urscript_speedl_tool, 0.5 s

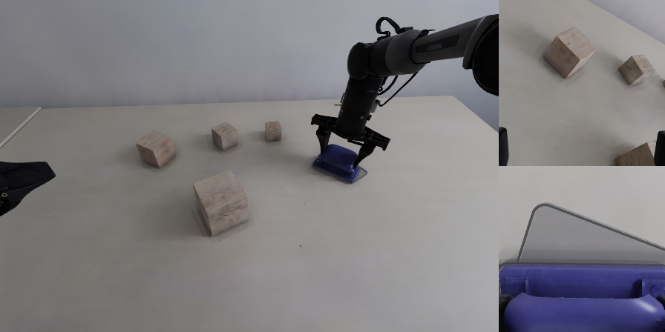R 207 398 437, -1 100 0, 82 1 -58, 72. L -289 226 199, 16 46 87, 88 -47 9, 80. Camera 439, -1 70 71, 100 2 0

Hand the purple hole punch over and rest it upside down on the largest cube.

speedl(in_tool([-0.021, -0.007, -0.091, 0.17, 0.04, -0.10]), a=5) # right
rq_move(107) # right
speedl(in_tool([0.017, 0.075, 0.021, -0.12, -0.34, -0.42]), a=5) # left
rq_move(51) # left
